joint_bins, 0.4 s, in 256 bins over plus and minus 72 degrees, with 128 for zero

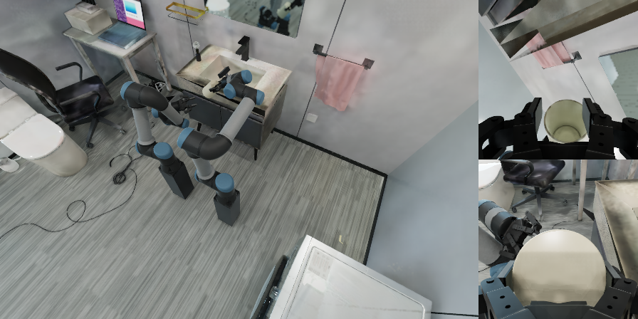R joints -180 -95 87 -82 -35 -88, 451 89 686, -2 82 -57, 100 -2 -5, 75. L joints -171 -73 142 -262 -144 -161, 389 244 532, 69 -71 14, 58 65 49, 40. Camera -499 -637 1674, 46 26 -85, 49 -87 0

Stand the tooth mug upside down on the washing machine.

109 112 131 132 105 153 104 128 128 128 128 128 128 119
